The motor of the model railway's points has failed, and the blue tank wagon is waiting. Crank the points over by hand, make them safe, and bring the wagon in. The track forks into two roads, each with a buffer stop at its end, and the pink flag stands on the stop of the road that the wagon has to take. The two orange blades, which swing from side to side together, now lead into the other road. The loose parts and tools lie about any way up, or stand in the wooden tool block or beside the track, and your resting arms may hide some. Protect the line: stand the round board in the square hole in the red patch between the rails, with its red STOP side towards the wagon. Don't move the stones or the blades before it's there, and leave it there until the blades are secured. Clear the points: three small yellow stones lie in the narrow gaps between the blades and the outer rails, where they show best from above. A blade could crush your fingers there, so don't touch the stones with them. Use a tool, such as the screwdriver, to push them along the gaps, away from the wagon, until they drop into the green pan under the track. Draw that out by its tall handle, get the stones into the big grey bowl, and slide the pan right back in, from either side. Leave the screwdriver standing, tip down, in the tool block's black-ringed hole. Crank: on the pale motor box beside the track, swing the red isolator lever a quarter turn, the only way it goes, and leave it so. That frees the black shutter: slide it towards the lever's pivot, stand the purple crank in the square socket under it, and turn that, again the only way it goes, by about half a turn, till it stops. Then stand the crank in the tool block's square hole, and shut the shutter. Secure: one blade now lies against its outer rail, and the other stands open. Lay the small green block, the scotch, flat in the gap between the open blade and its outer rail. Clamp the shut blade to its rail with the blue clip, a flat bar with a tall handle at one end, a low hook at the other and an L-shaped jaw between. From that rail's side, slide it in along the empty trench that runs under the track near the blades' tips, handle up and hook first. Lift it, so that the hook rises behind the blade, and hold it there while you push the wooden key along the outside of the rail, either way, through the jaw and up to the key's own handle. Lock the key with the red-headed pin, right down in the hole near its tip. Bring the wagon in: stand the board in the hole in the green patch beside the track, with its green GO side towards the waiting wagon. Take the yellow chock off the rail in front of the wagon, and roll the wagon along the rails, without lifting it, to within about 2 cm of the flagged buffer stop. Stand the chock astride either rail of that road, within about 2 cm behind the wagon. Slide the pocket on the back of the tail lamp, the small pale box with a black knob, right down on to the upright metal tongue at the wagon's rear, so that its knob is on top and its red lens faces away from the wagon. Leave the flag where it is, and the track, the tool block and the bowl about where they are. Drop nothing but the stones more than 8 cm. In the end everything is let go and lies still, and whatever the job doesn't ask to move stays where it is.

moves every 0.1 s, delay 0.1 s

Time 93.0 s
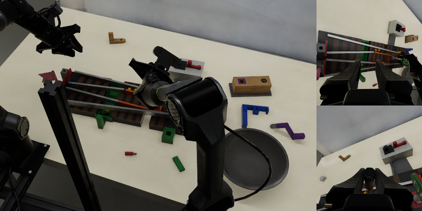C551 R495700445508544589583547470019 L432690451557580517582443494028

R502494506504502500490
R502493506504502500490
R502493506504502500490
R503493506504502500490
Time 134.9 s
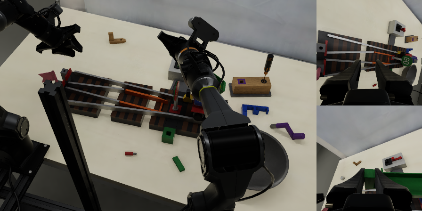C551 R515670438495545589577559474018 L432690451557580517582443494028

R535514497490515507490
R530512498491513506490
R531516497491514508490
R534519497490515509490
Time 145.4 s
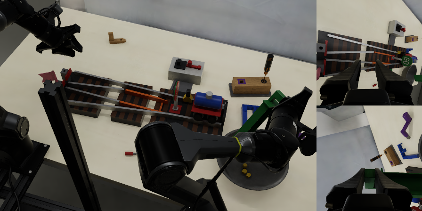C551 R575675392541540582455587480018 L432690451557580517582443494028

R481489509496496489490
R481487506498496488490
R477485506499495486490
R473483508500494484490
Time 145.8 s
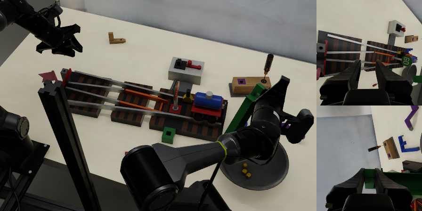C551 R564672396536539585467590473018 L432690451557580517582443494028

R471480508502493483490
R471477508503493482490
R477478507504494484490
R478476509505493484490
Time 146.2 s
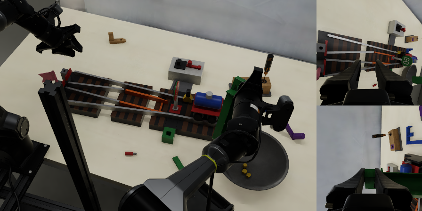C551 R550668400529532590486595471018 L432690451557580517582443494028

R477475512506492483490
R482476511506494485490
R482476513507494485490
R479475517508492483490
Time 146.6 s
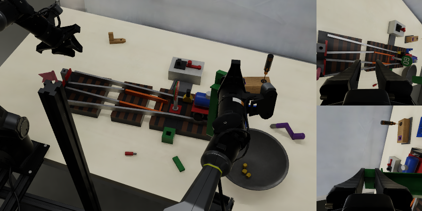C551 R541665404521528594499596472018 L432690451557580517582443494028

R482475515508494485490
R480475516508493483490
R477477520507493482490
R481479518507494483490
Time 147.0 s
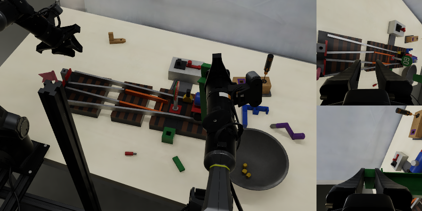C551 R532662409512521597514596478018 L432690451557580517582443494028

R479480518508494482490
R475481518509493481490
R480480516509494484490
R477480515510493483490
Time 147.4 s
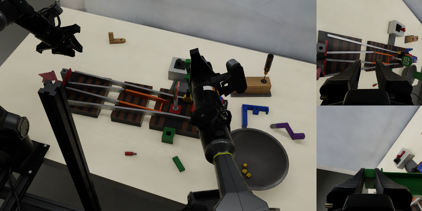C551 R522662414502518598532593482018 L432690451557580517582443494028

R472480515511492482490
R477480512510494484490
R475480511511493484490
R470483512512492481490
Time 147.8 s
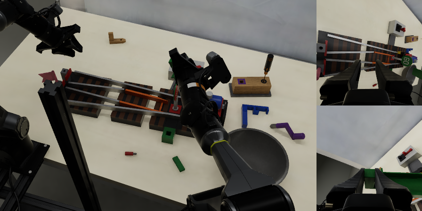C551 R511663418493517598549587489018 L432690451557580517582443494028

R478480510512494485490
R474480508514493484490
R469481508515491483490
R475480506514493486490
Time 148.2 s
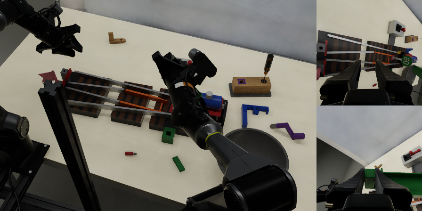C551 R501664420484513598562578500018 L432690451557580517582443494028

R472482504514491486490
R466484503515490484490
R473483503514492488490
R470485501514491487490
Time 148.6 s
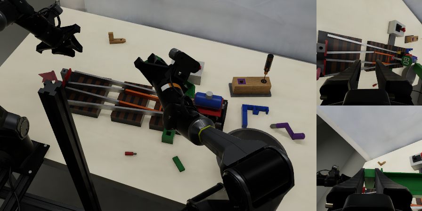C551 R491666420473511596572568513018 L432690451557580517582443494028

R466486499515489486490
R472485499514491489490
R469486497515489488490
R465489495516487487490
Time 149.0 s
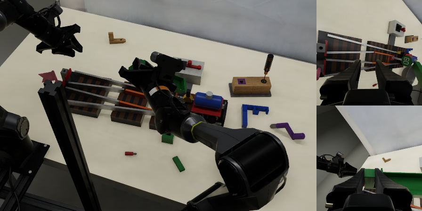C551 R483668420465510593577559523018 L432690451557580517582443494028

R471488496515490490490
R468491493515488489490
R465494491516486487490
R461499489517483485490
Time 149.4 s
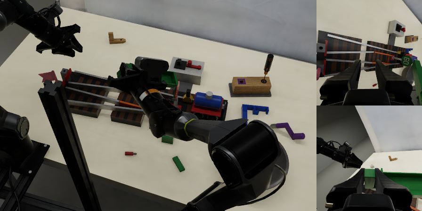C551 R474671418454509588580547537018 L432690451557580517582443494028

R460501487517482484490
R461503484516481485490
R461505482516480486490
R472498487514485492490
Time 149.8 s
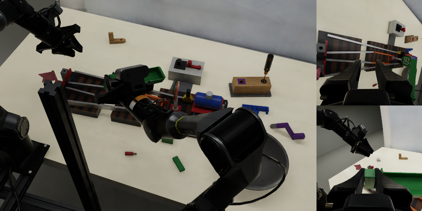C551 R463678414439513579578529556018 L432690451557580517582443494028

R472500485513485493490
R470503482512483493490
R474501484512485494490
R474504481511484494490
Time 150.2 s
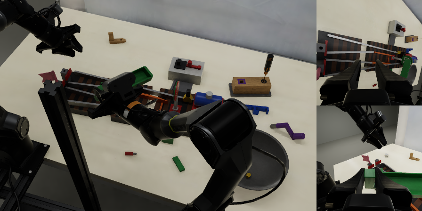C551 R456684410429517569571517569018 L432690451557580517582443494028

R472507478511483494490
R474506479510484496490
R474508477509483496490
R475511475508482496490
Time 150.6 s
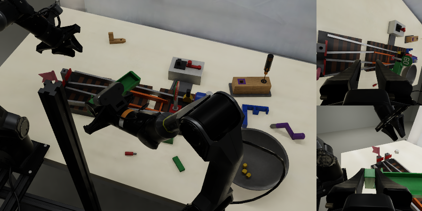C551 R450692404422523558561508579018 L432690451557580517582443494028

R475510475507482497490
R477513473506482497490
R477515472505482498490
R478517470504482498490
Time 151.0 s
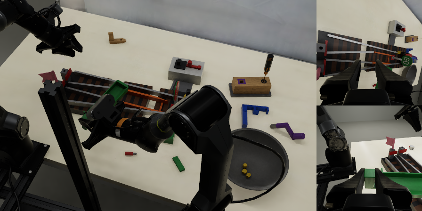C551 R444701397416530545548504588018 L432690451557580517582443494028

R482506478505486500490
R484508479503487501490
R485512477502487501490
R484517475501486500490
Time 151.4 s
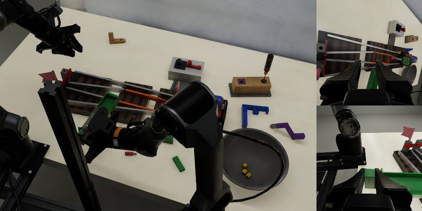C551 R441710391413537533537503593018 L432690451557580517582443494028

R486511478501487501490
R488509484501490502490
R490507488501492503490
R490505491501494503490
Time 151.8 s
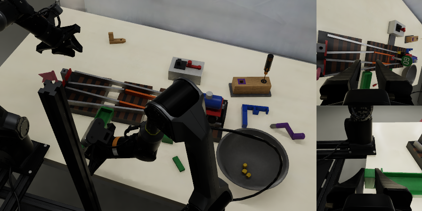C551 R441720385413544524529506596018 L432690451557580517582443494028

R490502493501494504490
R491502494500495504490
R492502494498496503490
R493504493497497502490
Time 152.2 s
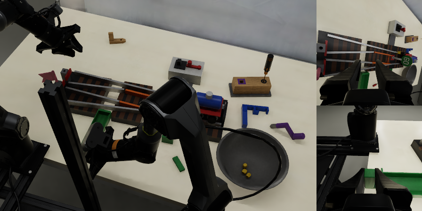C551 R440722384413544521525504597018 L432690451557580517582443494028

R494505493496498502490
R495507493495498502490
R495505494498498502490
R493497496501497503490
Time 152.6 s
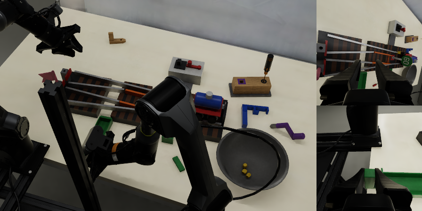C551 R440727382414548518525509596018 L432690451557580517582443494028

R492493497502497504490
R493492498502497505490
R493492498501497505490
R492492498501497505490
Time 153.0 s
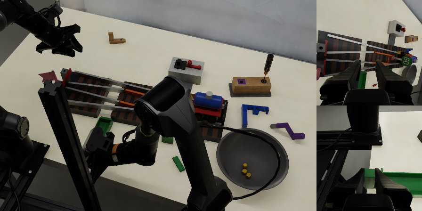C551 R440728382414548518524508597018 L432690451557580517582443494028

R492491498501498505490
R493492498501498504490
R494493499501499503490
R496494500502499503490
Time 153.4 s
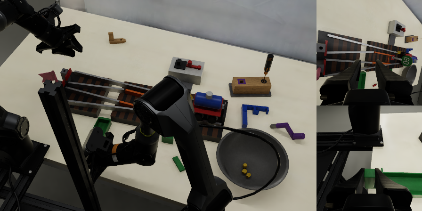C551 R439727382413547517524509597018 L432690451557580517582443494028

R497495500
R498497501
R499498501
hold
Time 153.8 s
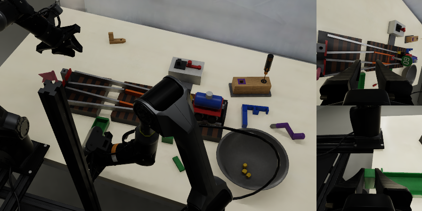C551 R439726382412545516523509597018 L432690451557580517582443494028

hold
hold
R500501502
R501502504
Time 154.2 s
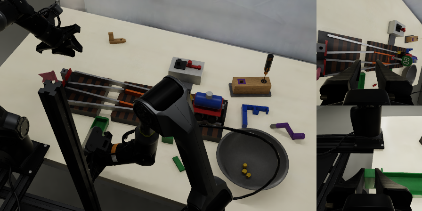C551 R439726381412545516522509597018 L432690451557580517582443494028

R502502507
R503502509
R503501509
R503502509
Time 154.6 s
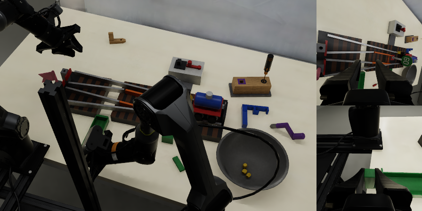C551 R439726383412544517522508597018 L432690451557580517582443494028

R503502508
R504503509499500499490
R504502509
R503502506
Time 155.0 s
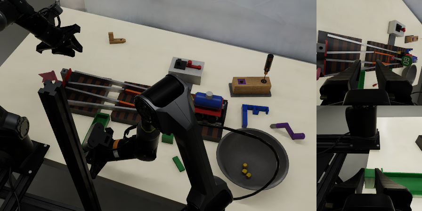C551 R439727386412544516522508597018 L432690451557580517582443494028

R502502503
R502503501
R502502501
R502503501
R502503501
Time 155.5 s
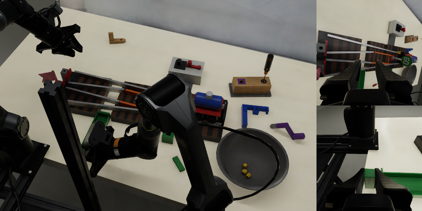C551 R439726387412544516522508597018 L432690451557580517582443494028

R501502501
R501502501
hold
hold
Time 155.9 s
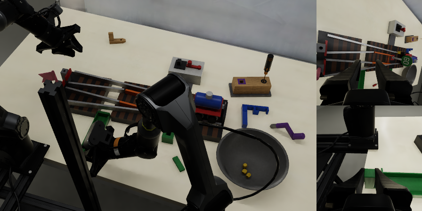C551 R440727387412544516522508597018 L432690451557580517582443494028

hold
R504502512501501499490
R507503523
R508503531502501499490
R509503533
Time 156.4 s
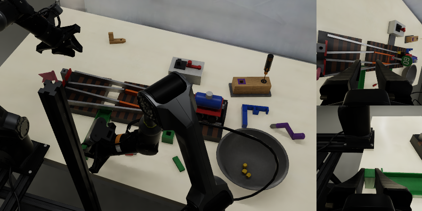C551 R441727392412545517523507597018 L432690451557580517582443494028

R509503533502499499490
R509503532
R508503532502499499490
R508503531
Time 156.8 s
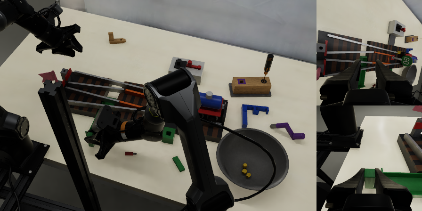C551 R444728403412545518523505597018 L432690451557580517582443494028

R506503520
R505502518501500499490
R504502517
R505502519
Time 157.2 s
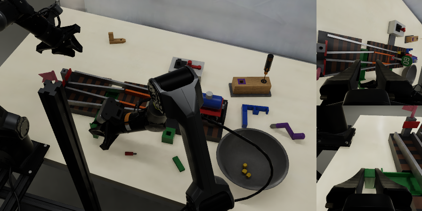C551 R446729411413545518522503597018 L432690451557580517582443494028

R504501514501500500490
R503501511
R502501509
R502500509
